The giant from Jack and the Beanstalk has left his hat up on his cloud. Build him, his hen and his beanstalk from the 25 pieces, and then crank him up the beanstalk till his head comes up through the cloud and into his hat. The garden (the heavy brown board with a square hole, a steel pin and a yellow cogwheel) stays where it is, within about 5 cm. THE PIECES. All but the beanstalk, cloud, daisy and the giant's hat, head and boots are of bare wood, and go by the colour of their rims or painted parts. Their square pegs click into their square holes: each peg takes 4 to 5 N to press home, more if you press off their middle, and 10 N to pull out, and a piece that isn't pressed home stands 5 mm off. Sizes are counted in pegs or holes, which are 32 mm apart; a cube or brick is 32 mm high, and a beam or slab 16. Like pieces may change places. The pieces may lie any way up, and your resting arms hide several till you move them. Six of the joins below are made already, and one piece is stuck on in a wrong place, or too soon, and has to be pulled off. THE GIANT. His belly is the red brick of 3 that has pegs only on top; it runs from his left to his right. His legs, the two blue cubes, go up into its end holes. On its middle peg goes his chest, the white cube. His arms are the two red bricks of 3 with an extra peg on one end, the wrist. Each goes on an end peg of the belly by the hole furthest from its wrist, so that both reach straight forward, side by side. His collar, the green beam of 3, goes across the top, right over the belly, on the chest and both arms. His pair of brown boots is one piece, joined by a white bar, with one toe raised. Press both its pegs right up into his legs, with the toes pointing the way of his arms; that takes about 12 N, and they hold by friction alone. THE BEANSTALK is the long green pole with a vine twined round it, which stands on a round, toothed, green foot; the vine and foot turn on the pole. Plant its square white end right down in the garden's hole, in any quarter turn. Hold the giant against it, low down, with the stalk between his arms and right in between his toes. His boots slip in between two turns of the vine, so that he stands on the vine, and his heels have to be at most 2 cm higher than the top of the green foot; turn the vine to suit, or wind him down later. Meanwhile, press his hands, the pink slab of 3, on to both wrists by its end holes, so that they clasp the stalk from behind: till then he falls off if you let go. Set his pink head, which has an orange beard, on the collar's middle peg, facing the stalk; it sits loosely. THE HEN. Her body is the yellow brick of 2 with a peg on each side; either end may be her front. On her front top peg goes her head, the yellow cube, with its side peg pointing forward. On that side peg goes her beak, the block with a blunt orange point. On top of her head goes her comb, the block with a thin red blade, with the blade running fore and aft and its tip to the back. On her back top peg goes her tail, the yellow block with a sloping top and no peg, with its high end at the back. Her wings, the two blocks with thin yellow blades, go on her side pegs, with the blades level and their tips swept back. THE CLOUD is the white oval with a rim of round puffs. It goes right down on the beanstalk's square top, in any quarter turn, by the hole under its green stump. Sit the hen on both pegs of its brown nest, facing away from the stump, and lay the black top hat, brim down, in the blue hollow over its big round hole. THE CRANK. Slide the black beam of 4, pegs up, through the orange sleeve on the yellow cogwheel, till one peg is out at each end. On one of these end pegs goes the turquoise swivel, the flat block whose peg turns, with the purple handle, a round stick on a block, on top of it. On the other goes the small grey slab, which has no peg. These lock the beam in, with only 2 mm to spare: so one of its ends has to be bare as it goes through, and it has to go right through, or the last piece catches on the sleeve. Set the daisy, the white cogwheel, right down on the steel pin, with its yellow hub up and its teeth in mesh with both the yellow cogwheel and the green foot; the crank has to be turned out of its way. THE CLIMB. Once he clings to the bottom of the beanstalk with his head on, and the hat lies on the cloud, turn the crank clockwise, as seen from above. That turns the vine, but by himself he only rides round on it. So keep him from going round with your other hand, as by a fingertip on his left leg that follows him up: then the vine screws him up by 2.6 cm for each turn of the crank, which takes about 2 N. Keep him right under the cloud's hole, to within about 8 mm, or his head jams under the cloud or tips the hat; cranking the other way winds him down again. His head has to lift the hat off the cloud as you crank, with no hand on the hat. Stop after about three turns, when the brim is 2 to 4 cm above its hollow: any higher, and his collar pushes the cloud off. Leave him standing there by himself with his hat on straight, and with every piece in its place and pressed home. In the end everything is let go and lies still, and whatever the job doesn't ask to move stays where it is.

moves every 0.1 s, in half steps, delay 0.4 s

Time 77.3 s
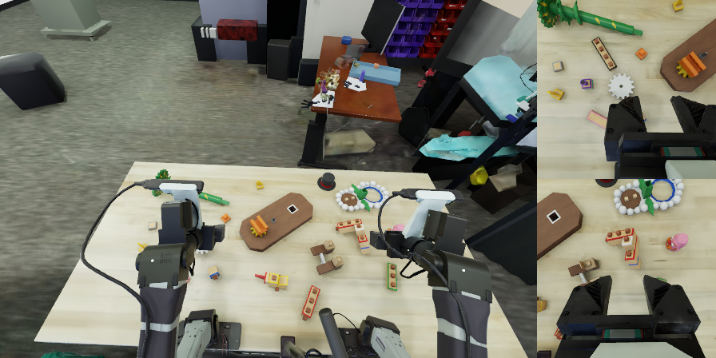C551 R590659323503577564600498497051 L455657328501576565600502496050

hold
hold
hold
hold
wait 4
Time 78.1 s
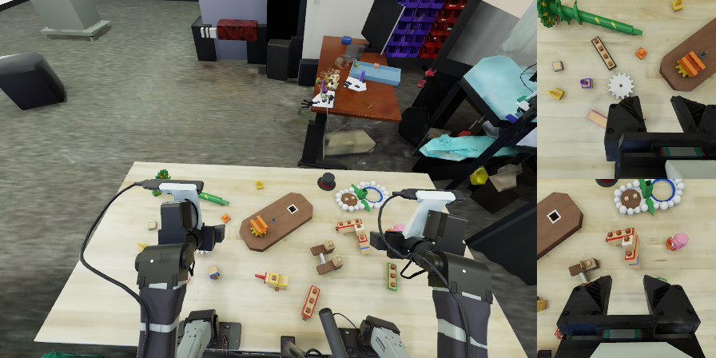C551 R590659322503576564600498497051 L455657327502576564600502495050

L508510500498508501500
L515520500493516504500
L548542499488550505500
L578564497484580506500
L592588490479596507500
L594600485478600506500
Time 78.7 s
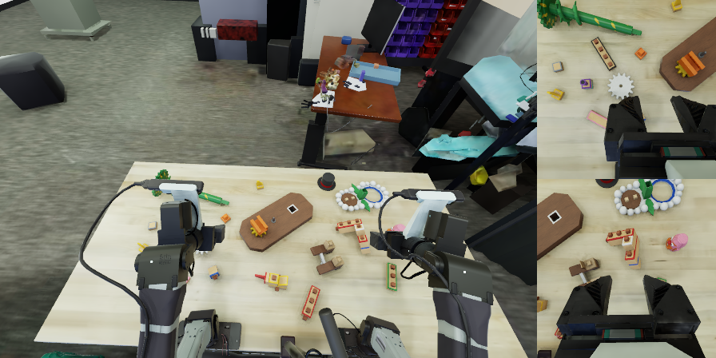C551 R590659322503576565600498497051 L456656327502576565600502494050

L590598475482600503506
L590590467487600501506
L589584458493600496506
L590578453494602490500
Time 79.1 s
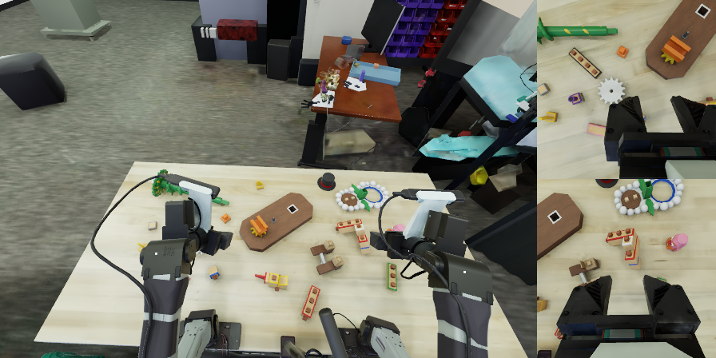C551 R590659322503576565600498497051 L464663327519580556593504463050

L588574446499600483500
L589568442502600478500
L585562433506596471500
L584554430509594467500
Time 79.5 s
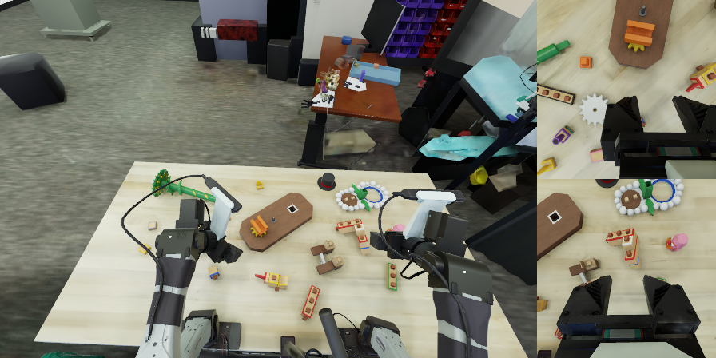C551 R590659322503576565600498497051 L474676324539585536566502425057

L570552426507582467500
L562550426505574468500
L546542434499556475500
L535534443495542480500
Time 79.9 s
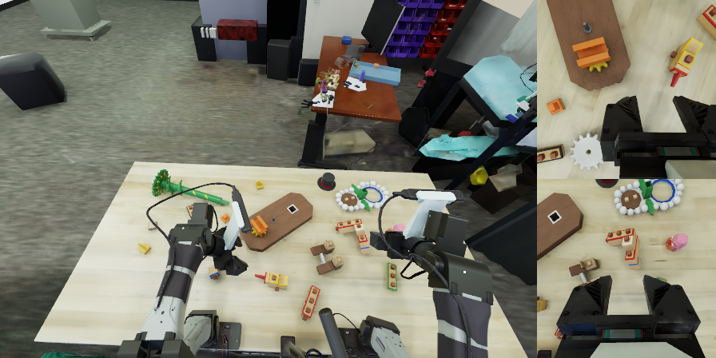C551 R590659322503576565600498497051 L485687317557581514525499403058

L525518457494526484500
L518510464493516488500
L517506467490510491500
L515506469486506490500
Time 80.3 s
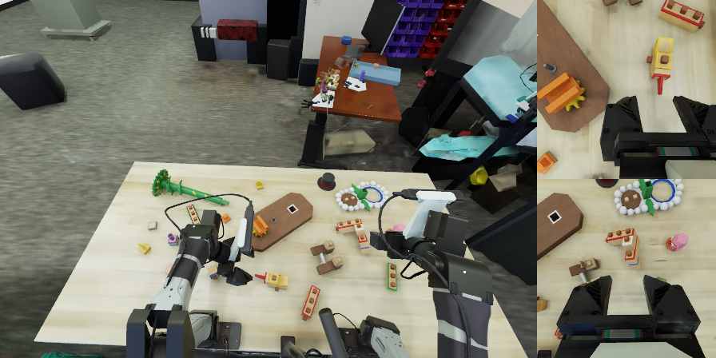C551 R590659322503576565600498497051 L491694310566575497492503400058

L515506469486504492500
L515506469484502491500
L515508469484502491500
L513506468484502491500
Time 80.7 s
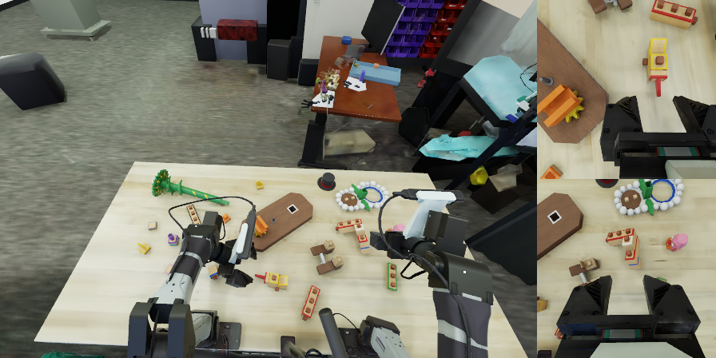C551 R590659322503576565600498497051 L492695309567574494484507401058

L514508466483502493500
L514506466481502493500
L514506466481502493500
L514506466481502493500
L514506466481502493500
L514506466481502493500
L511506470483500493500
L507504475487500494500
L504500485492500498500
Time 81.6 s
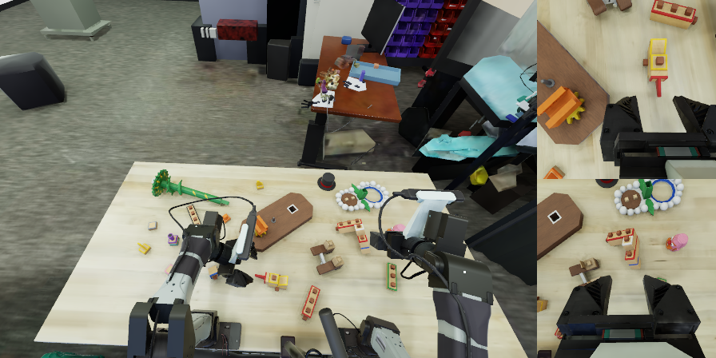C551 R590659322503576565600498497051 L493695309568574494483507402058

L503498490
L502500492
L502500494
L502500494
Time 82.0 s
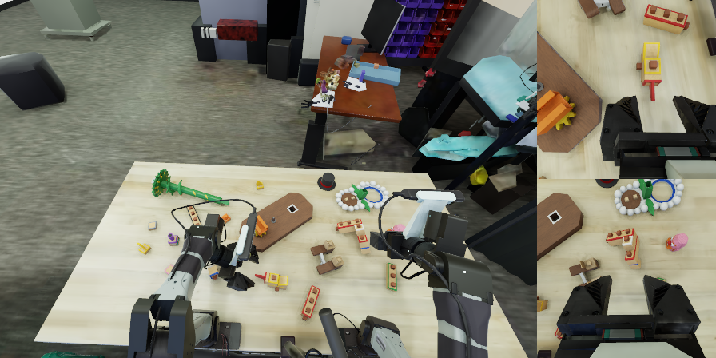C551 R590659322503576565600498497051 L494696306569571490483502402058

L502500494
L502500494
L502500494
L502500494
L499500496
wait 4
L507508498
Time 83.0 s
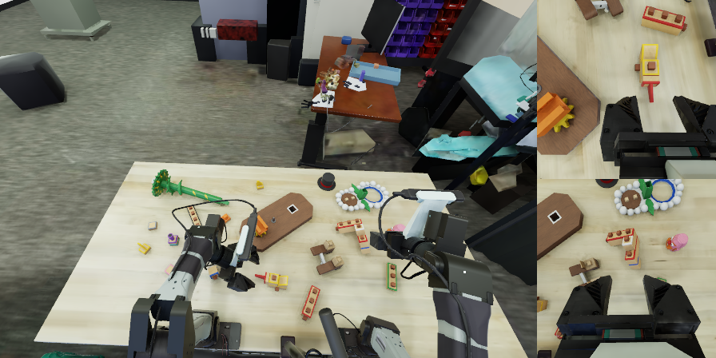C551 R590659322503576565600498497051 L494696305569571489482502402058

L513516497
L522524510504498499500
L527526528513494499500
L527522539517494499500
L524518532513494497500
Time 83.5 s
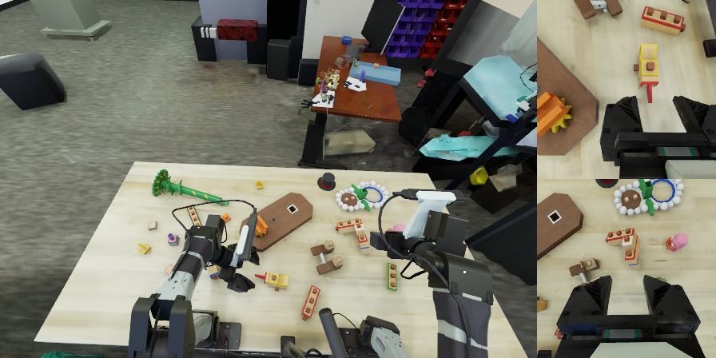C551 R590659322503576565600498497051 L494697304569571487482500402058

L521514522511496497500
L519512514509498498500
L518510511506498500500
L513504514507498498500
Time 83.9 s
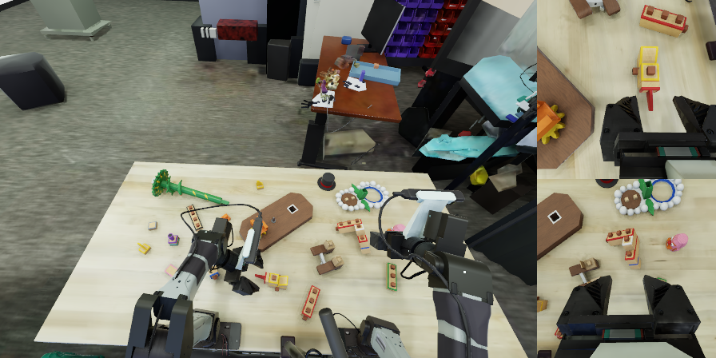C551 R590659322503576565600498497051 L498701304569571487482499402058

L511504511507498498500
L509506507506500500500
L510508501504500499500
L509504505
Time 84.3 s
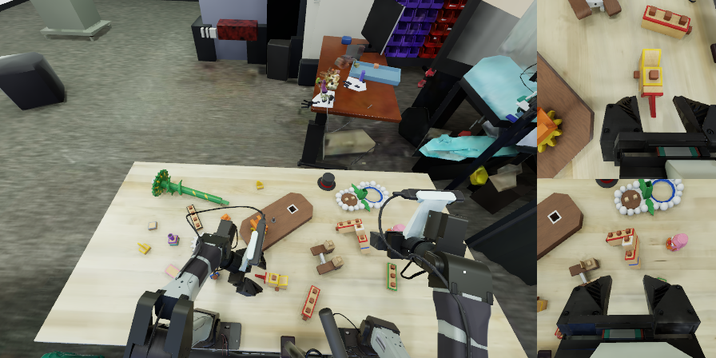C551 R590659322503576565600498497051 L500703303569571487483499402058

L506500510506500500500
L506496516509500498500
L504496516509500498500
L504496516509500498500
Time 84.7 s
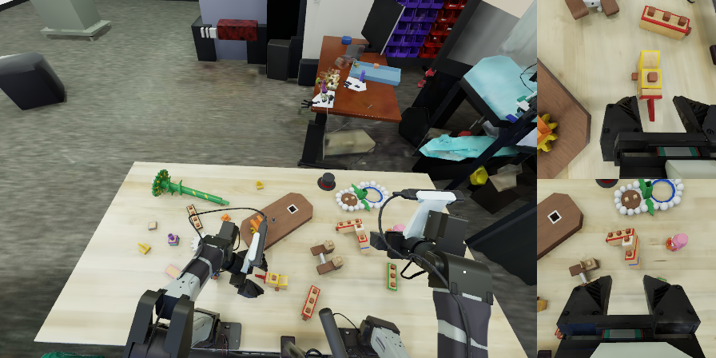C551 R590659322503576565600498497051 L501705302569571486482497402058

L504496516509500498500
L504496516509500498500
L504496516509500498500
L504496516509500498500
L503496511506500500500
L502496509
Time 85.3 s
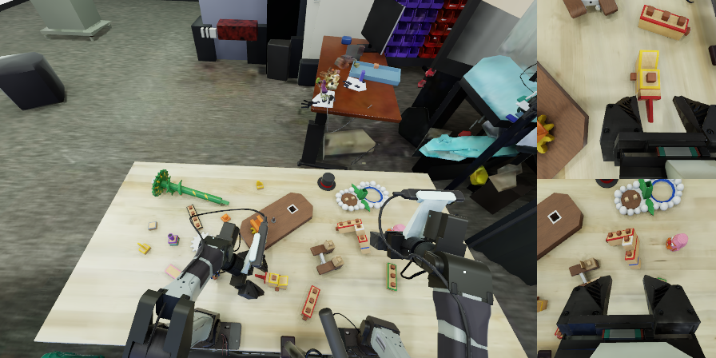C551 R590659322503576565600498497051 L502705302569571485483497402058

L503496505
L500496506
L500496506
L500496506
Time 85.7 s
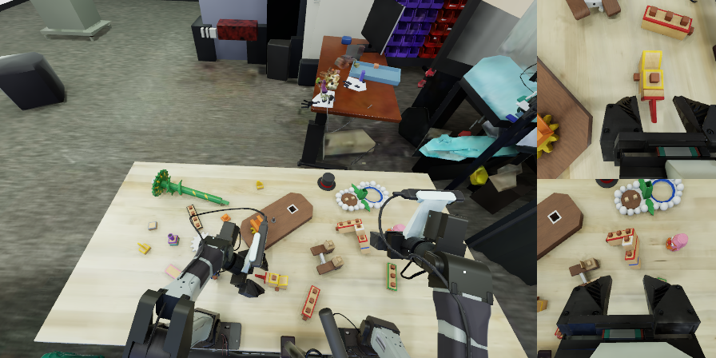C551 R590659322503576565600498497051 L502705303569571487483499402058

L500496506
L500496506
L500496506
L500496506
L500496506
L500496506
L500496506
L501496504
L501498504
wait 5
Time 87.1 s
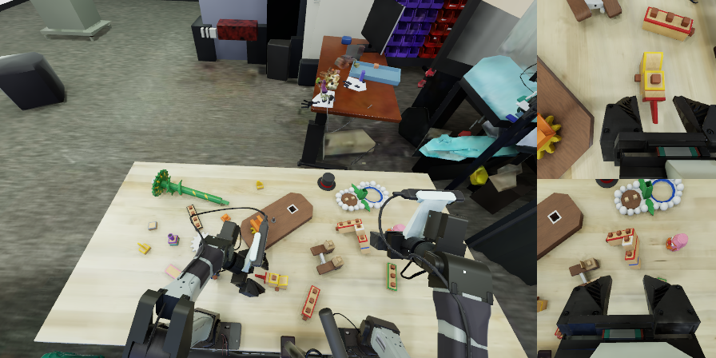C551 R590659322503576565600498497051 L502705303570571488483500402058

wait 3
L498500499502500501460
L498500499502500501460
L498500499500500500460
L498502499500500500470
L498502499500500500470
L498502499500500500470
hold
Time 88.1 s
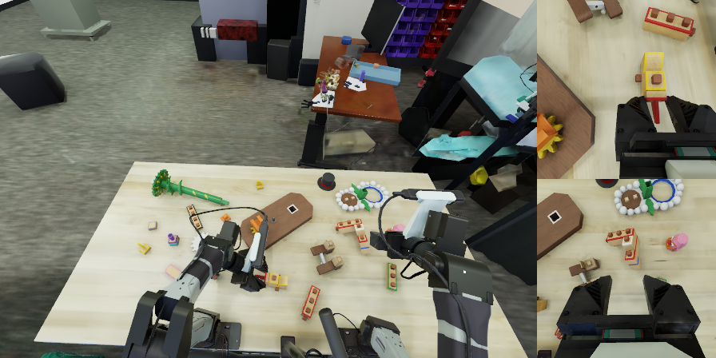C551 R590659322503576565600498497051 L502704304570571488483501402030

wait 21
R488504505502490501500 L500490500
R477506508502482501500 L500480500
R425500525515446506500 L504450495497500497490
R380494537528414512500 L507422491495502495490
R358498533532398511504 L523390523508504488490
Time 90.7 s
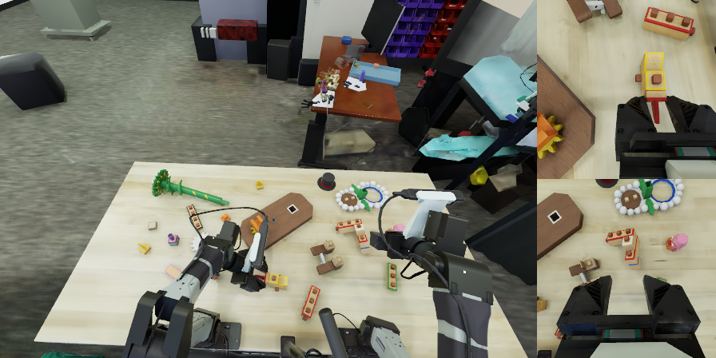C551 R590659322503576565600498497051 L502705304570571488482501402030

R356494524537396508500 L537376546516506480490
R364492510540400505506 L551372562522508473490
R371494499544404506500 L560374567523512469490
R379490489546408507500 L560384567520514472490
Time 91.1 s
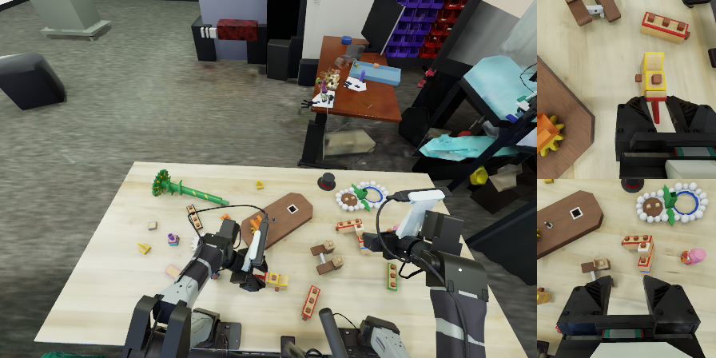C551 R581660325485573567598502520052 L502699304570571488482501402030

R381488479549408510500 L558390566522514475490
R388484469553412513500 L546410550519510478490
R393486460552416515500 L536428535515508483490
R410498456546428513505 L523454515508506488490
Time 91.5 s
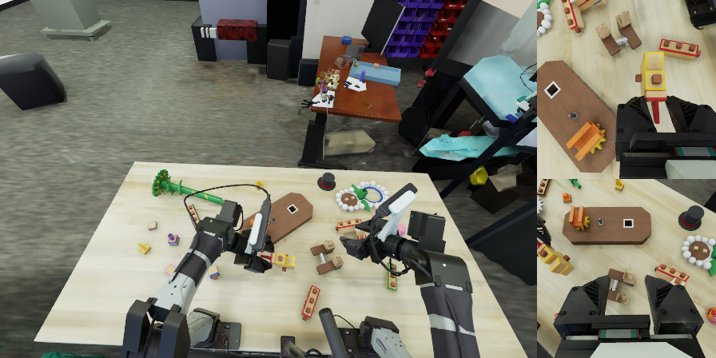C551 R562661327451561562578498563057 L508682315575566495480516403030

R423504456541438509505 L518468509503506490490
R448508465529454506500 L513476504500504492490
R462508471520466503500 L514478502500504492490
R477504479512478503500 L514476502501504490490
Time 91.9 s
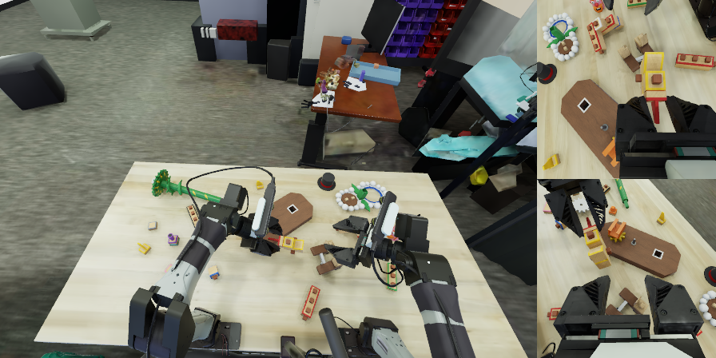C551 R547661323426546548547484587058 L514671323579561498477526406030

R484506483505486505500 L514476502501504490490
R488506484500490506500 L512476503503504490490
R490506485498492506500 L512476503502504492490
R490504485496494505500 L512478503502502492490
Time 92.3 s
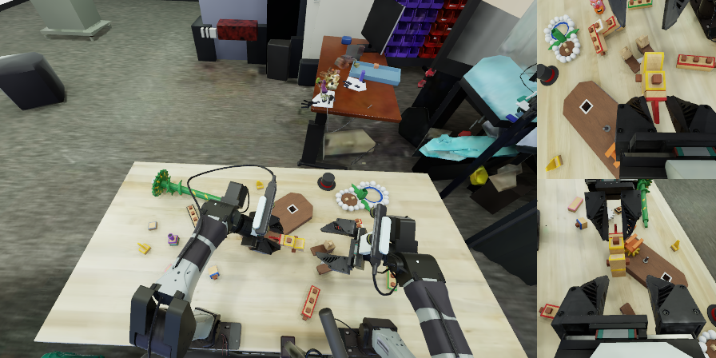C551 R540662319416539538528471592062 L514671323579561497477526406030

R491504487496494505500 L512478503500502492490
R492504485495494505500 L512476503500502492490
R492506485495494505500 L512476503502502492490
R492506485495496505500 L512476503502502492490
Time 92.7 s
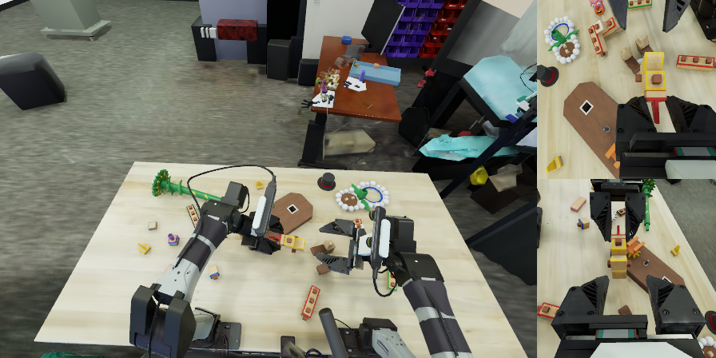C551 R539662319415538537525468591062 L514670323580560497476527407030

R492504485495496505500 L512476503502502492490
R492504485495496505500 L512476503502502492490
R492504485494496507500 L512478503502502492490
R492506485494496507500 L512478503502502492490
R490504485494496507500 L510484503500502494490
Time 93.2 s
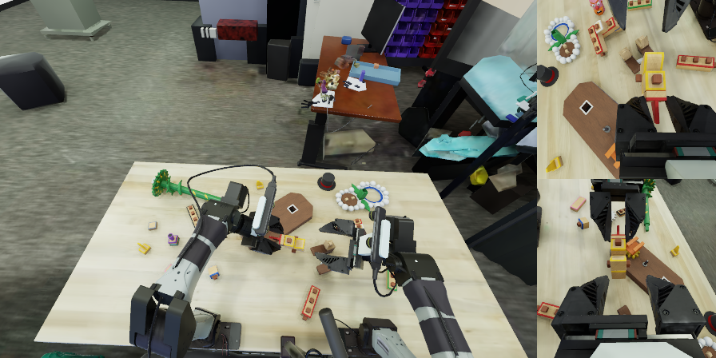C551 R539662319415538537525468591062 L514670323580560497476527407030

R490504485492496506500 L507488504
R492502483493496504500 L505488504
R492502483495496505500 L505492504
R492502483495496505500 L504492501
R492502483495496505500 L504494501
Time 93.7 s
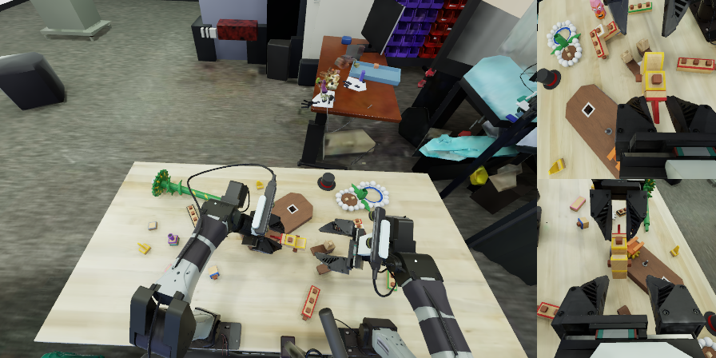C551 R539663319415538537525467591062 L515669323581559497476528407030

R492502483495496505500 L504494501
R492502483495496505500 L504494501
R492502485493496504500 L504494501
R493504488493496504500 L504494501
R496504491495498503500 L504494501
R497504495 L504496501
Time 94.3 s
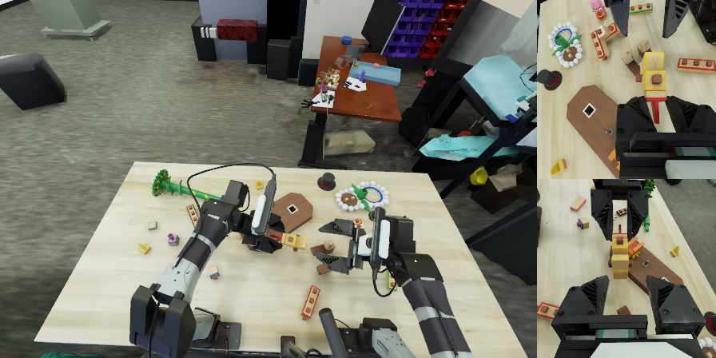C551 R539663319415538536525468591062 L515668323581559497476528407030

R499504496 L502498501
R499504496
R499502498
R499502498
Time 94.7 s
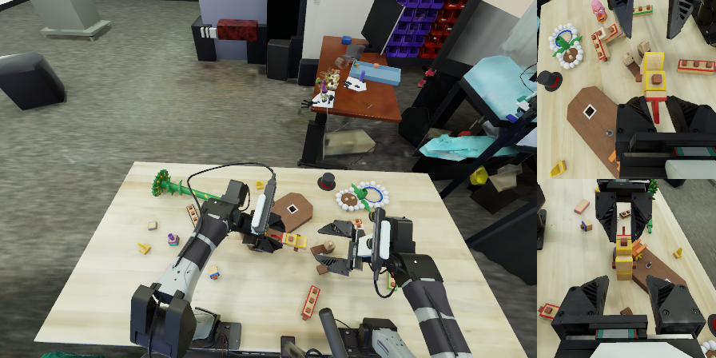C551 R538663318414537535524469592062 L516668324581558496476528407030

R492506500
R485508502
R475508522504504501500
R473506544510510501500
R484502550513514499500
R485502548509514498500
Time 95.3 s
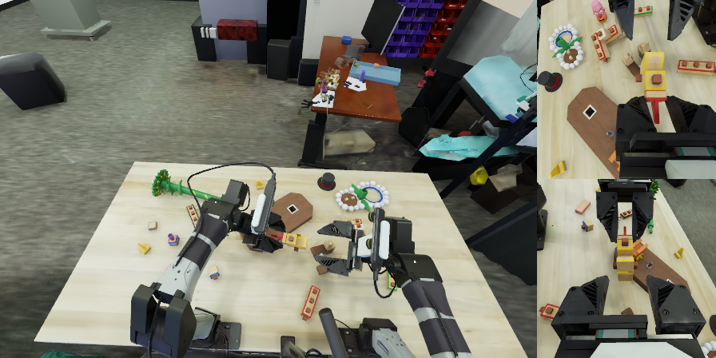C551 R537663317413537534523470593062 L516668324582558496476528407030

R484502541507514498500
R485504533505510497500
R488510528501510498500
R491510524501508498500
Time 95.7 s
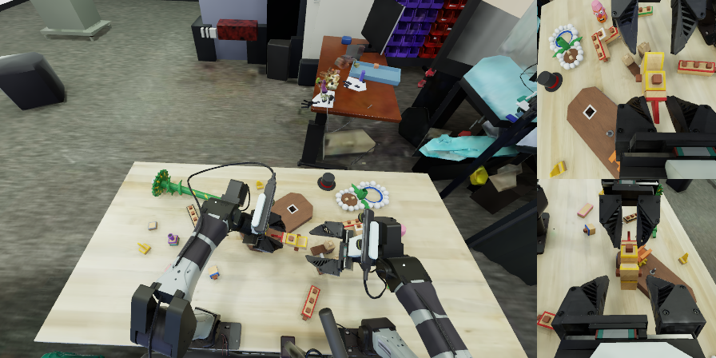C551 R532665318412535533522469592062 L516668324582558496476528407030

R490514520498506499500
R491516518498506499500
R495512519499506498500
R493510517499506498500
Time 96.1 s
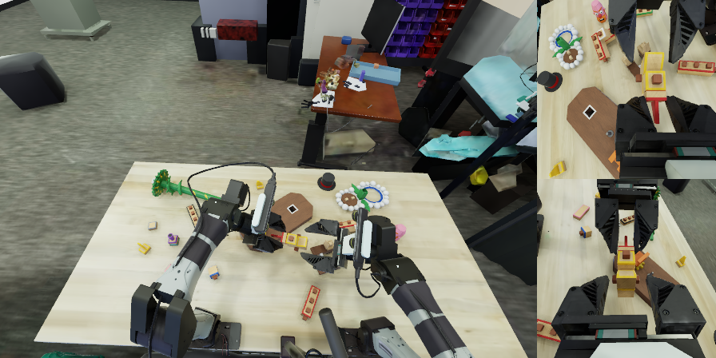C551 R528665320412535534523468592062 L516668324582558496476528407030

R494510515
R494510513499504498500
R498510516
R503508518501506498500
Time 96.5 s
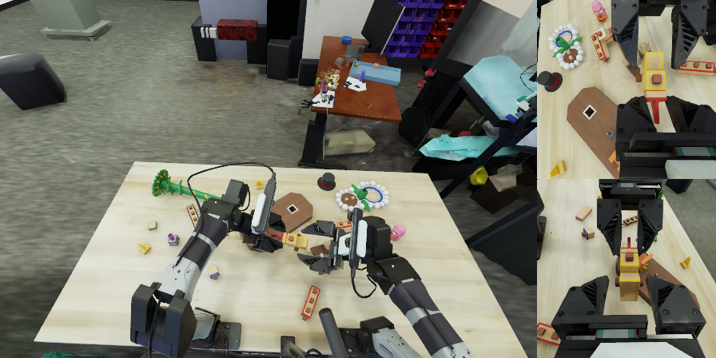C551 R526667320412535532522470593062 L516668324582558496476528407030

R503504518501506498500
R503502518502506499500
R503504518502506499500
R503504518502506499500
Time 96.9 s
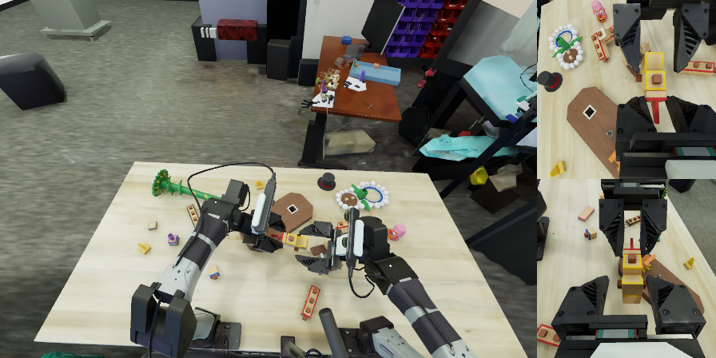C551 R524668319412535531521472594062 L516668324582558496476528407030

R504504516502506499500
R504504516501506498500
R504504516501506498500
R504504516501506498500
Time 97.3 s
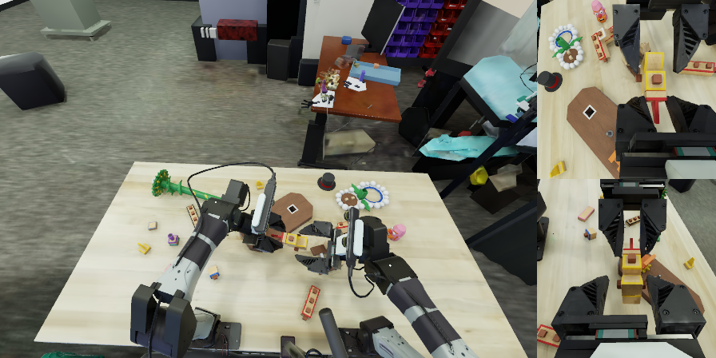C551 R524668319412535531521471593062 L516668324582558496476528407030

R504504516501506498500
R504504516501506498500
R504504516503506497500
R504504514503506497500
R503502511
R502502509
R502502507
R500502506
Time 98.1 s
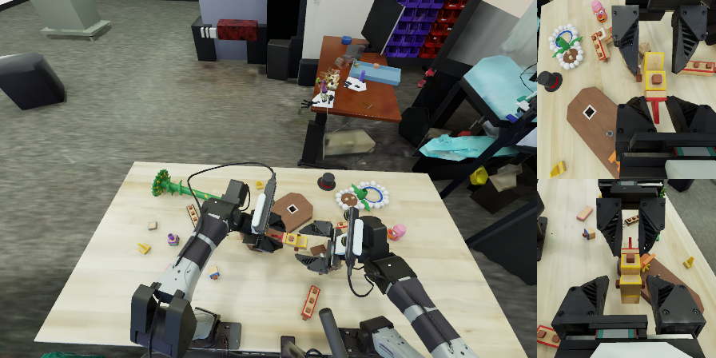C551 R525668320412535532522472593062 L516668324582558496476528407030

R500502506
R500502506
R503502505
R503502505
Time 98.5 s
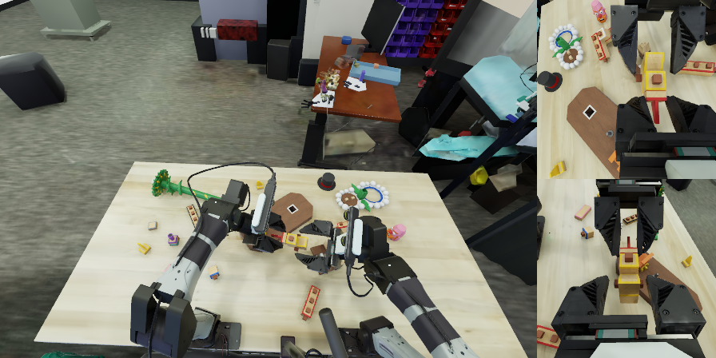C551 R525668321412536532523471593062 L516668324582558496476528407030

R501502504
R501502504
R501502504
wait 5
R500500500500500500460
R500500500500500500460
R500500500500500500460
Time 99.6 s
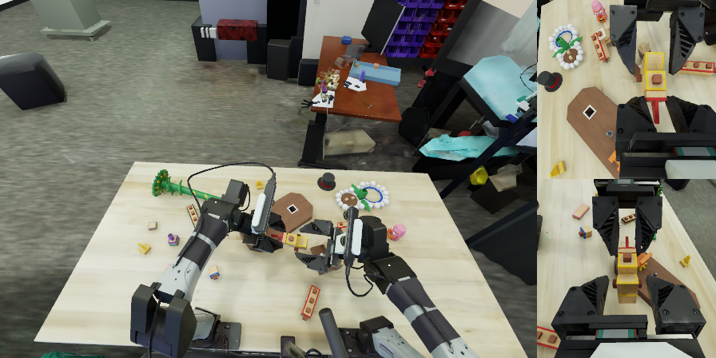C551 R525668321413536533523470593062 L516668324582558496476528407030

R500500500500500500470
R500500500500500500470
R500500500500500500470
hold
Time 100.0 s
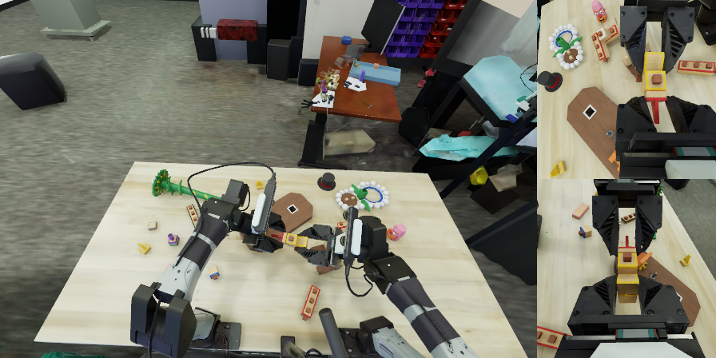C551 R525669321413536534523470593031 L516668324582558496476528407030

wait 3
R506500500 L490506506501498502490
R513502499498502499490 L481510509502496507490
R514504502499504498490 L473520515503494513490
R515506500497504497490 L467528520503492518490
R518508501497506497490 L462534523504488522490
R520510503495508495490 L458538525504486524490
R522512504495508495490 L450542530505484528490
R524512505495510495490 L445548532506482531490
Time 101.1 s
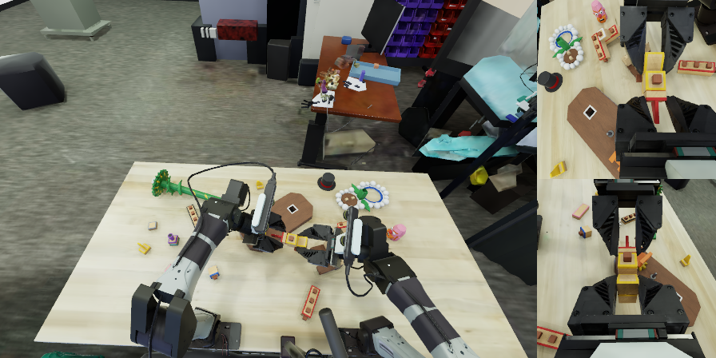C551 R525669321413536534523470593031 L516668324582558496476528407030

R526514505495510495490 L440550535505480533490
R528514506494512492490 L436554536505480535490
R528516506494512492490 L435554538506480537490
R529516508494512492490 L430558541506478539490
R531518507494514492490 L426562542505476541490
R531518507492514492490 L423562545507476541490
R533518509494514492490 L421564546507474543490
R535518510494516492490 L421564546505474543490
R524508505497510495490 L440550529502482532490
R509498496 L466536511500492521490
R505492495 L474528505500494516490
R505490497 L476524504498494514490
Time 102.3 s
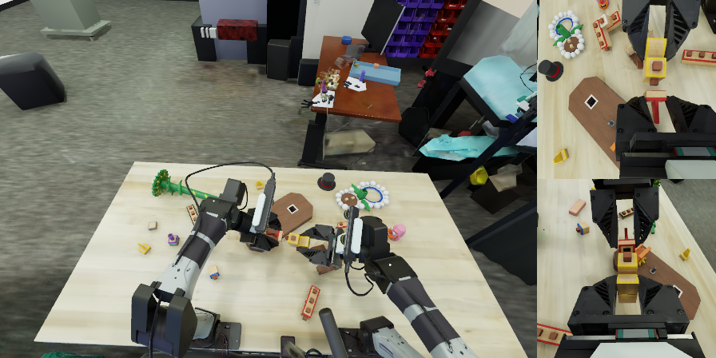C551 R528671323415539536527473592031 L511671328577564502479528406030

R505490497 L479524502498494514490
R503490497 L479522502499496512490
R503490497 L479522502499496512490
R505488497 L481522501499496512490
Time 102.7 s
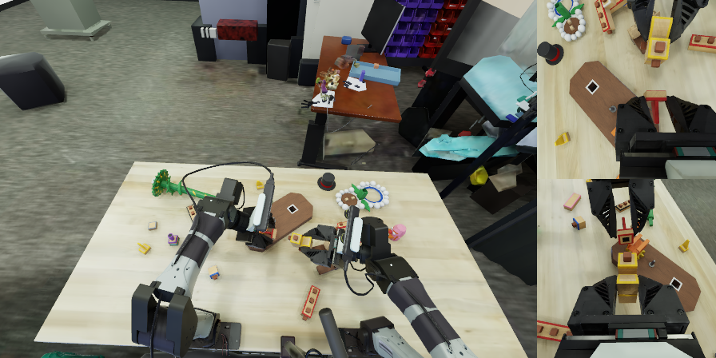C551 R529672323417541538529474592031 L508673330573569506481528406030

R503488497 L481522501499496512490
R503488497 L481522501497496512490
R503488497 L481522501497496512490
R503488497 L481522501497496512490
R503488497 L481520501499496512490
R503488497 L481520503499496512490
R503488497 L483518501499496510490
R502490499 L485516502498496508490
R502492501 L485514500498496508490
